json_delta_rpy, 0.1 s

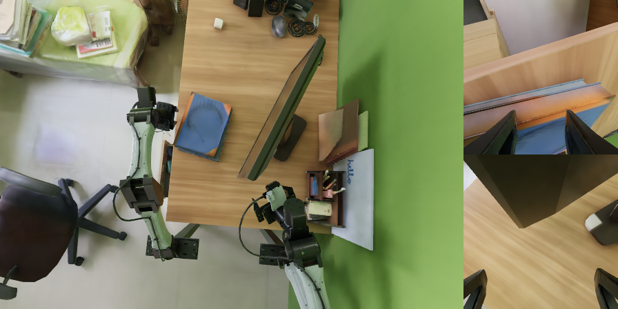R 243 -114 205, 54 42 -73, 55 -83 -7, 98. L 530 261 78, 30 -29 -91, 93 -13 35, 44. Camera 255 9 1111, 13 1 -99, 7 -100 0

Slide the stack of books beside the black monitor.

{"right": {"grip": 1.00}, "left": {"position": {"x": 1.3, "y": -0.6, "z": -12.1}, "rotation": {"roll": -0.5, "pitch": 1.9, "yaw": -0.3}}}
